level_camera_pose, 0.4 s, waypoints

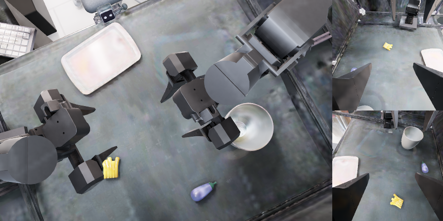R -137 492 25, 59 75 29, 53 -9 -84, 86. L 14 494 53, -62 68 -39, -52 1 85, 78. Camera 749, -1 99 13, 100 1 0
R466623256559575529553491416086 L503623263438568461448501585078

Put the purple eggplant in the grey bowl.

R462647243528591531589488456080 L514641245444575464447501585074
